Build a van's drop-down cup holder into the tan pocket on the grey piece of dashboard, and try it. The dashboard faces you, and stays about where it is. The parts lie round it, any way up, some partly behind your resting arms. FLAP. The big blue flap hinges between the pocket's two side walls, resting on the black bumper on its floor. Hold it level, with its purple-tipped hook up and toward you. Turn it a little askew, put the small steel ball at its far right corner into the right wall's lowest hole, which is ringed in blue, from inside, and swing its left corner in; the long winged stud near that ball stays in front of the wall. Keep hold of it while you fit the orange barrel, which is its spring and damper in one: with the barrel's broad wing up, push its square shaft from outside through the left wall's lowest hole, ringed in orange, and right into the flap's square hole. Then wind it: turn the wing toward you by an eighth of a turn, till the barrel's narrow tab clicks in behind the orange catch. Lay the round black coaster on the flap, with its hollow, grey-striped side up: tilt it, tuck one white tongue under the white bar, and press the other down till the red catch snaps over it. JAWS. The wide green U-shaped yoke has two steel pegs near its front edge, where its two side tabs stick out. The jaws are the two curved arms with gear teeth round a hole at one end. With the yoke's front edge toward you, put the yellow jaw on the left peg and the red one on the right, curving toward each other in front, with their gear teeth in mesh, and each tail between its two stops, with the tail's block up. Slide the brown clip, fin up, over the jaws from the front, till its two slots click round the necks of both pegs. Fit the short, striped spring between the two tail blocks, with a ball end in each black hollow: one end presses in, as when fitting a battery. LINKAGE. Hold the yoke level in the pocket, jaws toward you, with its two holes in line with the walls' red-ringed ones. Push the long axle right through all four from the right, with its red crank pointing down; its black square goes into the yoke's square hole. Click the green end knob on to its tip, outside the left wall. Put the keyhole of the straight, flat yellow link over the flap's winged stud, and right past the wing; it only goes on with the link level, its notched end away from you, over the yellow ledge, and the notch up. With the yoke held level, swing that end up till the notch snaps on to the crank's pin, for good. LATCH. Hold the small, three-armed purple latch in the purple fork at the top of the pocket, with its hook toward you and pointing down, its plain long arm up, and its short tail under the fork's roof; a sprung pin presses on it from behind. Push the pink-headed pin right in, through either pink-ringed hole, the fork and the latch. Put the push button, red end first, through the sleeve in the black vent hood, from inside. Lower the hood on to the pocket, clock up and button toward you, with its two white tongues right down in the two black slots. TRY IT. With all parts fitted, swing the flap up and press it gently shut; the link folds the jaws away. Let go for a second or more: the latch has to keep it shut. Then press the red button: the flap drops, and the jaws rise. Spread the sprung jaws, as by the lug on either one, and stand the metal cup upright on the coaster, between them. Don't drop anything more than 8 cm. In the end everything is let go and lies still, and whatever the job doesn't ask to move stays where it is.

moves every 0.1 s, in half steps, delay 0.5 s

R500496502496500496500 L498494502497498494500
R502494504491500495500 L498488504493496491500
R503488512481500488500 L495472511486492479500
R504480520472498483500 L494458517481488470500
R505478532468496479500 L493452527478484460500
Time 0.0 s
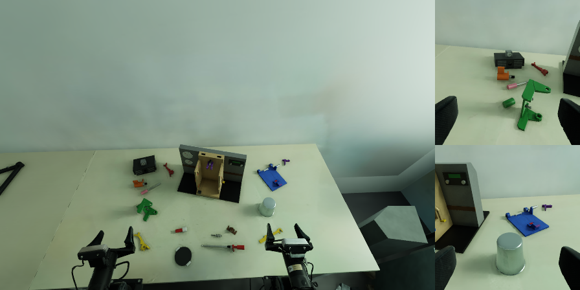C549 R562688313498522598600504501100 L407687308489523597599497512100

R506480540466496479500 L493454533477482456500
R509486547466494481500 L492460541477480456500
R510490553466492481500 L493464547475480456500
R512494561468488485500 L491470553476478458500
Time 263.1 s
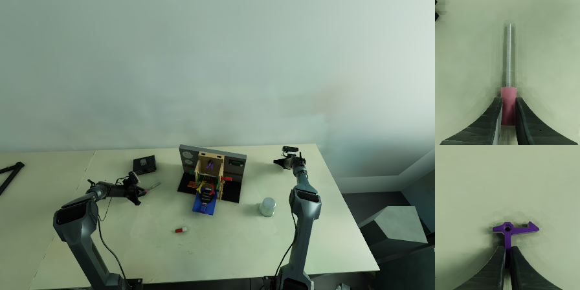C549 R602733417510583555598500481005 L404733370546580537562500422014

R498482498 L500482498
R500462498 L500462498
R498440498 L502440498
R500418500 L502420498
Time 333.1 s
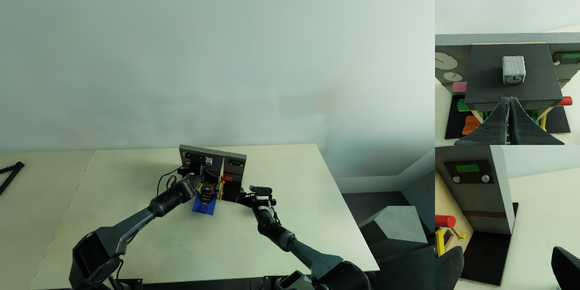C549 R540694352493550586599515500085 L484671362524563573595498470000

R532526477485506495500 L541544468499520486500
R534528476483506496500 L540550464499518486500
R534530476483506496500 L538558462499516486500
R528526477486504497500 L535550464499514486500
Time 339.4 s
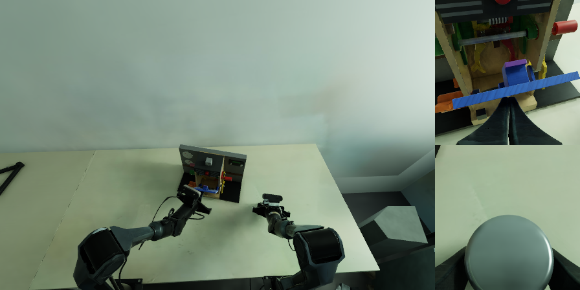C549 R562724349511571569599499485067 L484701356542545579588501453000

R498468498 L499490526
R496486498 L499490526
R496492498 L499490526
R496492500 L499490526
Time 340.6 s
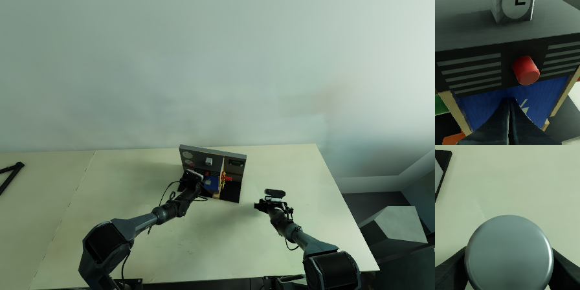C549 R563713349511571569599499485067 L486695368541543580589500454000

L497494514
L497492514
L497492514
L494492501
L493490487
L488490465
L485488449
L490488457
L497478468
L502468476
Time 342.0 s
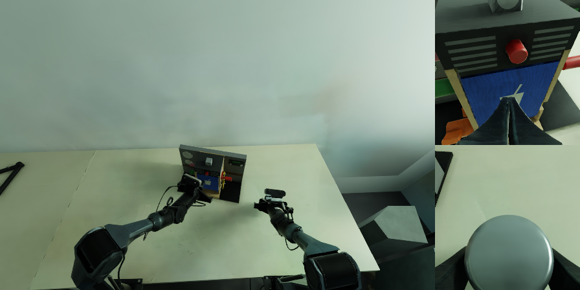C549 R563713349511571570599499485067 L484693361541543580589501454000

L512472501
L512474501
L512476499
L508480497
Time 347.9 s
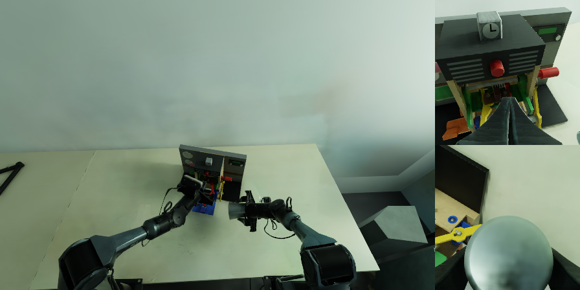C549 R524712337445578531509542410067 L486684355541542581589501455000

hold
R492500497494502505490 L498506498494500497526
R483502494491504509490 L498514498489498493526
R465502488482510518490 L495530492476496486516
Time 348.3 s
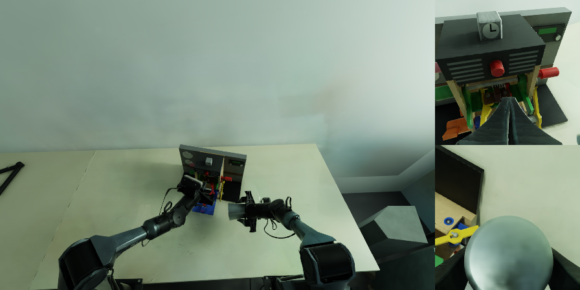C549 R524712336445578530508541409067 L486684355541542581589501455000

R448500483474512525490 L491546491466494481500
R435498479469516529490 L489556489458492478500
R429498477465516534490 L490556485455492474500
R427498477463518534490 L492556483453490475500
R425496478463518534490 L494556481453490475500
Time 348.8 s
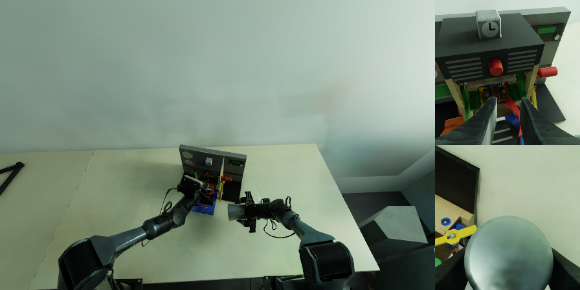C549 R523713335443578528505537407067 L486685355541544580590497456025

R427496475465518534490 L496554478453490475500
R427496475465518534490 L498552476453490475500
R444496480473514527490 L497548474453488473500
R462500480480510518490 L499544474453488473500
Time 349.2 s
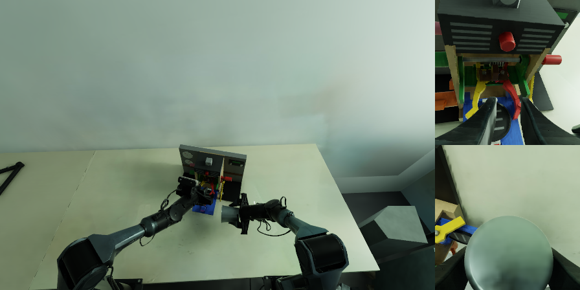C549 R513714332433572519492519402067 L485692353544554571590474464025

R480500484487504509490 L501540474453488473500
R488502485492502505490 L501536472453488473500
R493502487494500503490 L503532472453488473500
R495502486 L503528472453488471500
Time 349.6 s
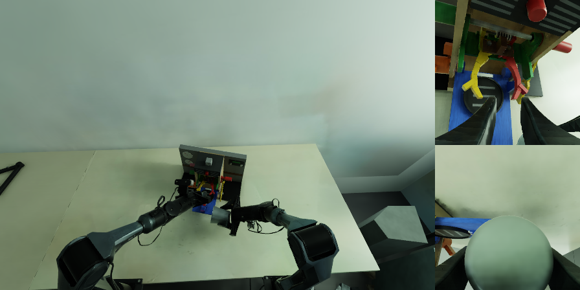C549 R502713330423562515480499402067 L484698350548563560587455478025

R495502488 L505522471453488471500
R495502488 L505518471455488471500
R497502488 L507514471455490471500
R497502492 L507510471455488471500
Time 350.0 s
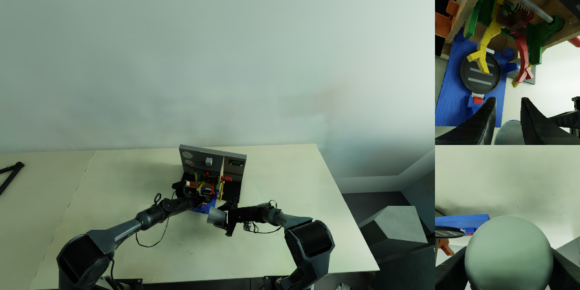C549 R500713329421560514478495403067 L484702346554568549579439497025

L509506471455490469500
L509502473455488469500
L507496475455490469500
L508494477459490470500
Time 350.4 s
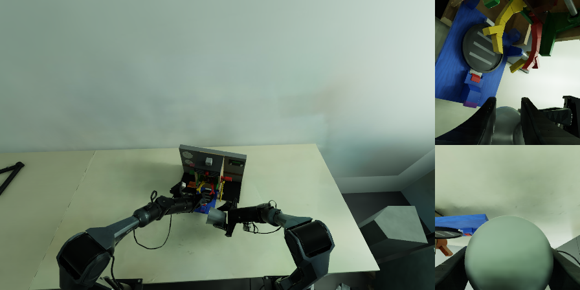C549 R500713329421560514479494403067 L484704343561569539570430516025

L506496481467494477500
L506494483472496481500
L505492485472496481500
L505492485472494479500
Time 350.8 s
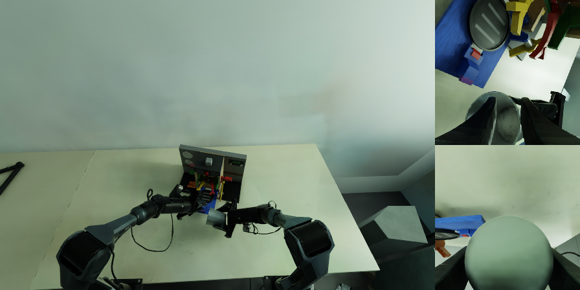C549 R499714328421560513479493403067 L485703339569566529556425537025

L505492487476496480500
L505494489480498484500
L503498492485498490500
L501502494489500495500
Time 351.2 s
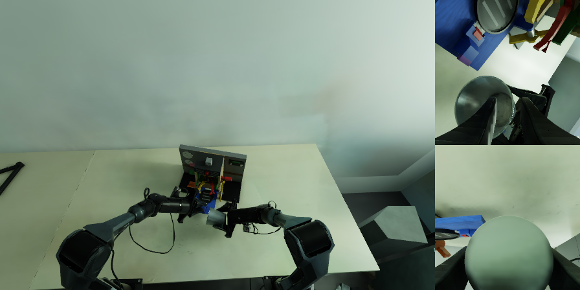C549 R499714328421560513479493403067 L485702337576561522544426551025

L502504496492500497500
L502504496494502497500
L502504496496502496500
L502504496
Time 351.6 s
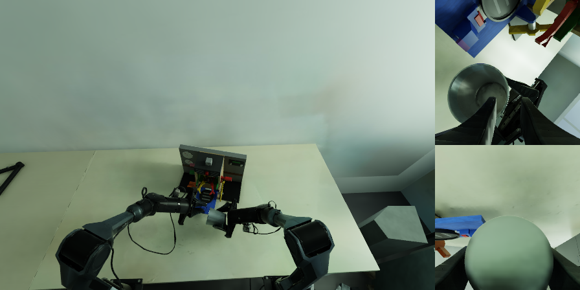C549 R499714328421560513479493403067 L486700336580557519536429560025

hold
hold
hold
hold
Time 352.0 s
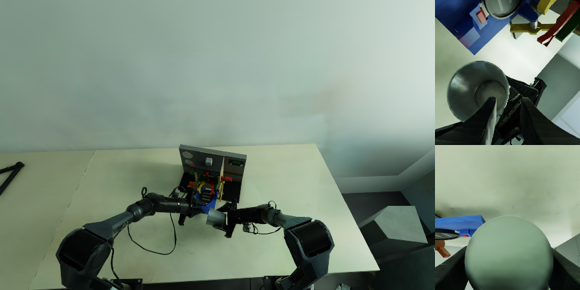C549 R499714328421560513479493403067 L486700335581556517535430563025

hold
L513508505
L523514508
L521510508500500502500
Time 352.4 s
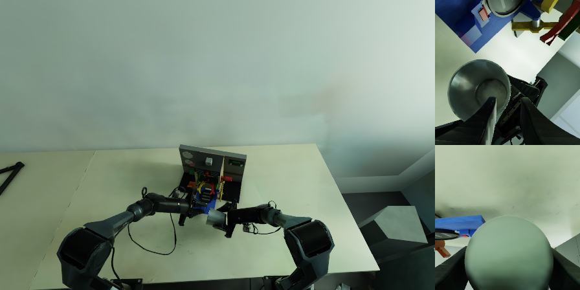C549 R499714328421560513479493403067 L486700335581556517535430563025

L525508509
L525506511
L526508513
L519504512
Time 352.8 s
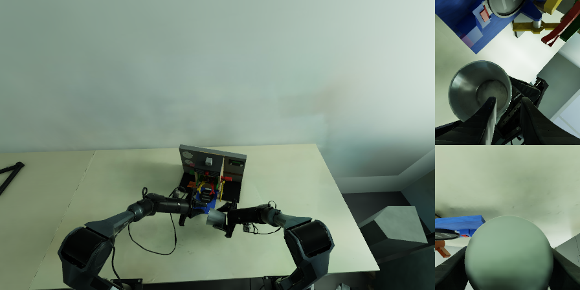C549 R499714328421560513479493403067 L487702335582556516534431564025

L517504510
L519504510
L521504510
L519502510
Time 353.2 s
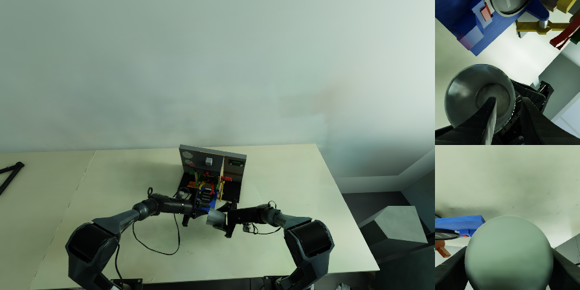C549 R499714328421560513479493403067 L490704335581556515535432564025

L515500509
L511498509
L509498507
L507496507
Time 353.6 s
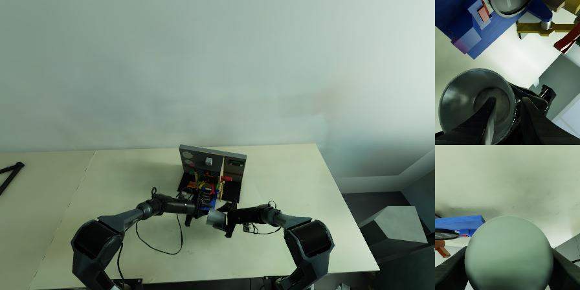C549 R499714328421560513479493403067 L492706336581556515535432564025

L507496505
L507494505
L507494505504500502475
L505496506504500502475
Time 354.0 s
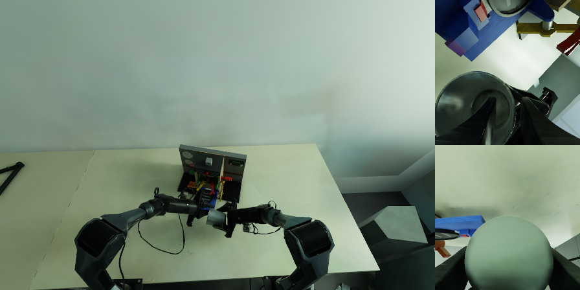C549 R499714328421560513479493403067 L494707336581556516535432564025

L502498504502500500489
hold
hold
hold
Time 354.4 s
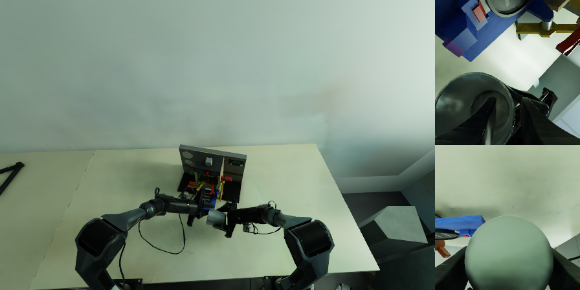C549 R499714328421560513479493403067 L494706337581556516535431564018

hold
hold
hold
hold
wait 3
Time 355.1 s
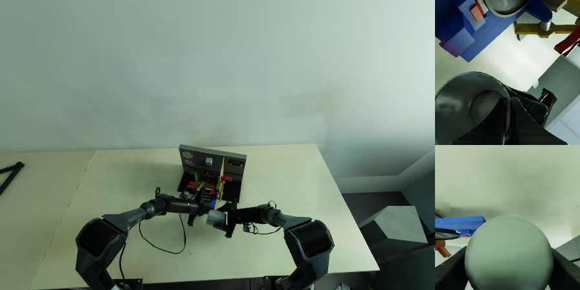C549 R500714328421560513479494402067 L494707337581556516535432564005

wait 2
R500498498498500502520
R500498498498500502520
R500498498498500502515
R504506504508498495500 L497502494490496499496
R507506505510496495500 L497502494490494499496
R507506505510496495500 L499502494490494499496
R506506503506498495500 L500502496494496501496
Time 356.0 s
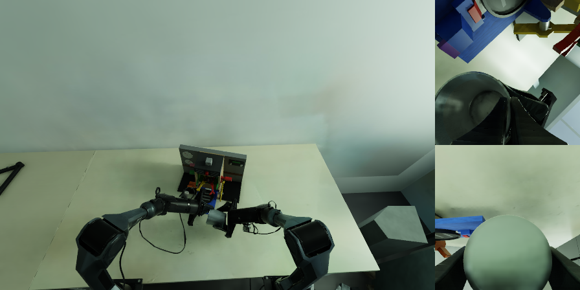C549 R499713328421559513478491403077 L495706337581556517536430561005

R504506504 L498502496
R504506504 L500502496
R518494500 L499500494
R530482497 L499500494
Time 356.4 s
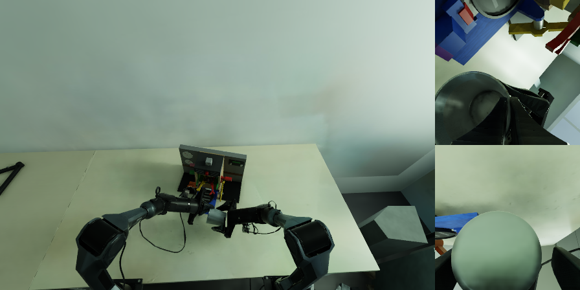C549 R499713327420558512478490403085 L495706338581556517536429561005

R552464493 L500502496
R563450487
R554458482503492494500 L498498498506508501496
R540470480507486487500 L496494496513512505496
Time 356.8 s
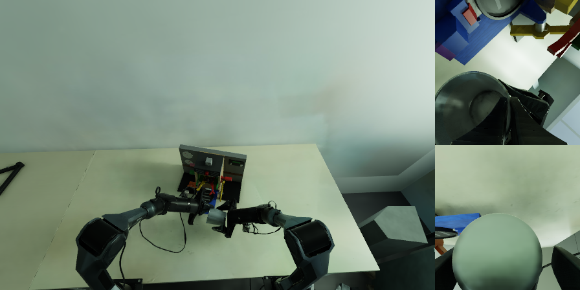C549 R499713328420559512479492403085 L495706338581556517535430563004

R524488483512478479500 L494486497523522508496
R514496495517472474500 L492476497533530509496
R508500503523470471500 L492472499537534510496
R507500507527470469500 L490470501539536510496
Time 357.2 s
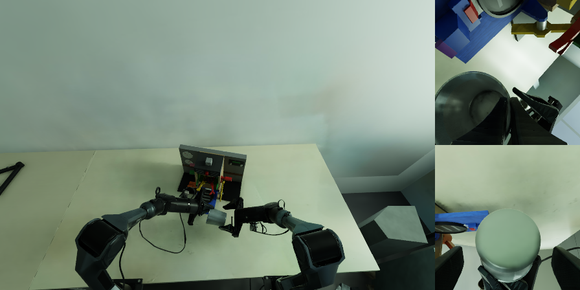C549 R507709327421561513479494402085 L495706337581557517536430562004

R510498515529472469500 L490470501539536510496
R510494521531474471500 L490470501539536510496
R509490527533474470460 L490470501539534512496
R507486533535474472460 L488470501539534512496
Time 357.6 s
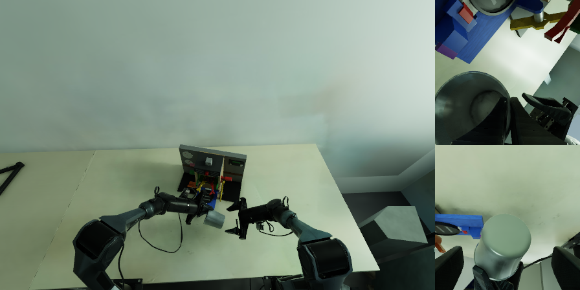C549 R512708324428569506492501400085 L494705336579559514546426550004

R506482538537476472460 L488470501539534512496
R506480540538476474466 L488470501539536510496
R504478540538476476479 L488472501539536510496
R504478542540476476493 L488474501539536512496
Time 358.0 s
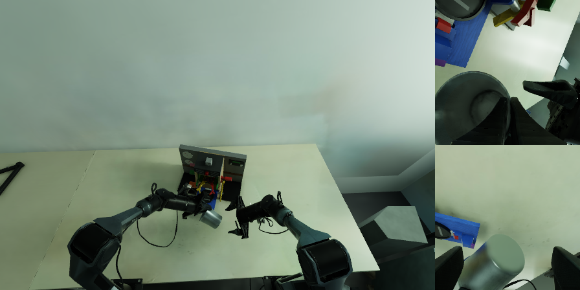C549 R513710324440580505512515402078 L492701335578562511559422524004

R504478542540474476500 L488476501539536512496
R506478540540474476500 L488478501539536512496
R506480540538474478500 L488482501539536512496
R504482538538474478500 L488486501539536512496
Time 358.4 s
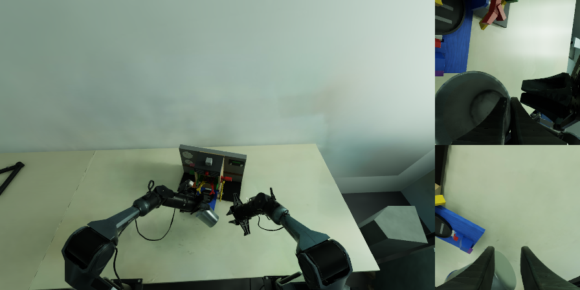C549 R514709328454588510533528410018 L490697334575566509566426492004

R502482536538472480500 L490488501537536512496
R500482534538470480500 L490490501537536512496
R497480532538468480500 L490492501538536514496
R497480530538468480500 L490496501538536514496
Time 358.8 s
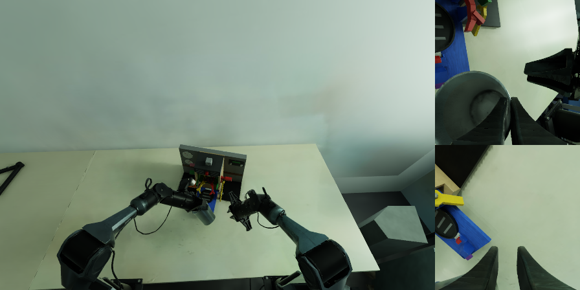C549 R515709332463591518550536421018 L488695334572569508567434467004

R493480527536466480500 L492498501538538514496
R491480525536464482500 L492498501538538514496
R484478524535464484500 L492498503540538514496
R480476522535462484500 L492496503539536512496
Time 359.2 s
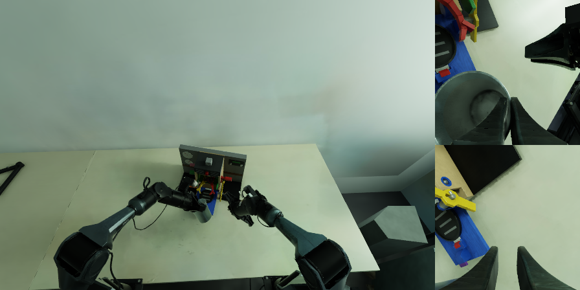C549 R516709336471591529566541437018 L486694333568573508563447443004

R474476519535460486500 L492498503539536512496
R470478517535458488500 L492500503538536514496
R465480516533458491500 L490504503538536516496
R463480516533456491500 L490506501538534516496
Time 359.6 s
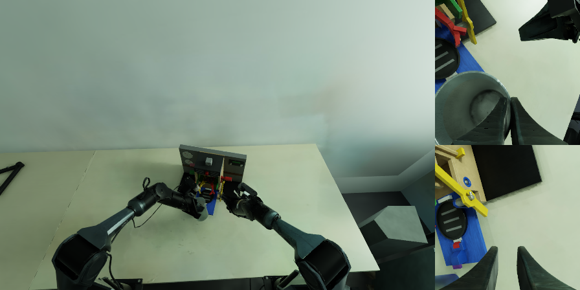C549 R515708340475588540583541462018 L484695332563577508551467420004

R463484516533456493500 L490504503535532512496
R463486514533456493500 L490504503533530513496
R465490514533458493500 L494502505523520508496
R467492515533460493500 L497500506515512505496
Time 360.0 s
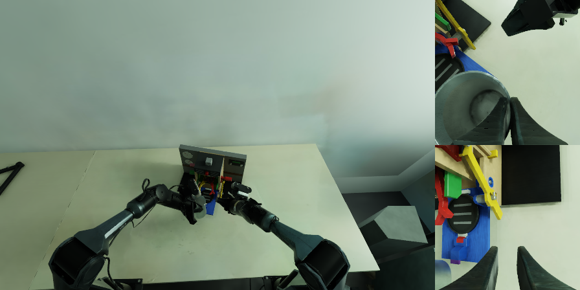C549 R512706342472583548592538488018 L483695331559580511534488407004

R470490517535460492500 L499498508508504501496
R472488517537462490500 L501498508506502499496
R476486519539464490500 L501498508
R480486518539468490500 L501498506
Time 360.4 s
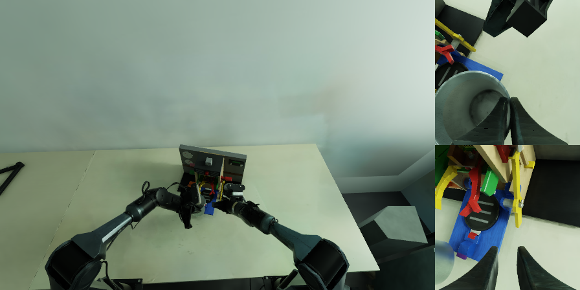C549 R507705344465578553593534513018 L481696330556582514519504402004

R488488515529480493500 L501498506
R492486519529484493500
R492484521531482491500
R494484519527486493500
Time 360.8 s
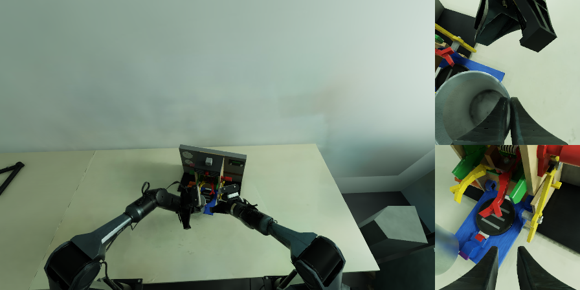C549 R503705345457570557589524538018 L481696330555582515515507401004

R496484519525488493500
R500484518525490493500
R502488516520494496500
R501488514512498501500
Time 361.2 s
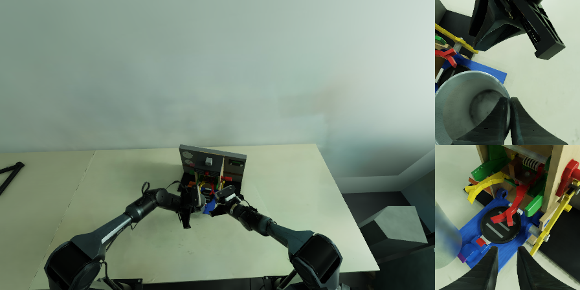C549 R501704347453564561584511554018 L481696331556582516515509402004

R501490510506502503500
R503490510
R501490508
R501490508
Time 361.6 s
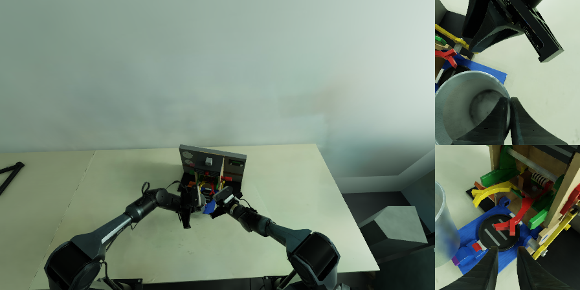C549 R500703348451558564579498562018 L481696331556581516515509402004

R501492508
R501494506
R500496504
hold
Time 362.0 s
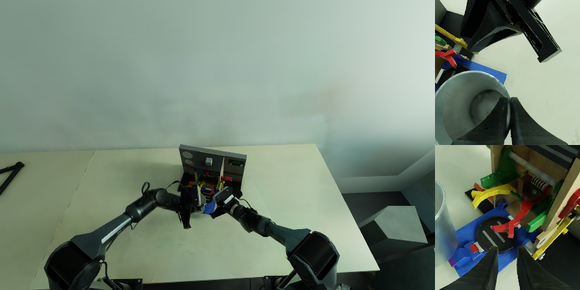C549 R500703349450557566578496562018 L481695331556581516515509402004

hold
R496502504
R495504507
R488510515498500502500
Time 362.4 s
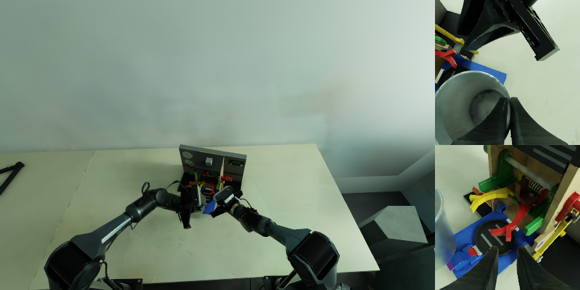C549 R500702350450556567579496562018 L481695331556581516515509402004

R480510524
R479510528498500504500
R477508527
R484502520500500504500
R489498511
R493494507
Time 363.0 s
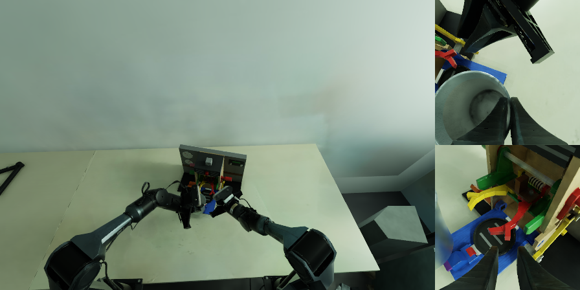C549 R500705351451557566579497561018 L481695331556581516515509402004

R494492505
R494492505
R494492505
R496494502502498502482
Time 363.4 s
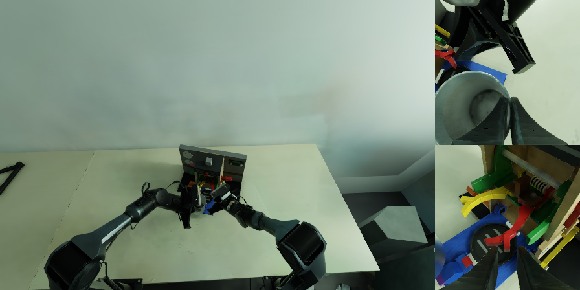C549 R497707354451557566579499561018 L481695331556581516515509402004

R496496500502500500482
R498498500502500500495
hold
hold
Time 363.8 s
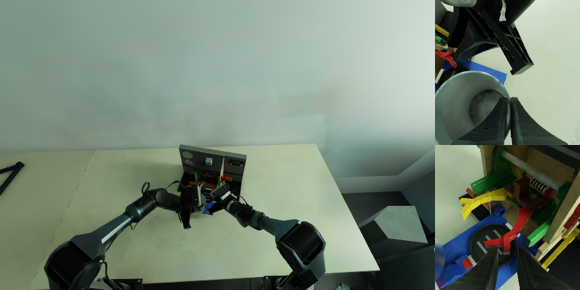C549 R497706355450556566579499561018 L481695331556581516515509402004

R498500500497498506496
R498498498493494513496
R506500501499486506496
R512500503504480496496
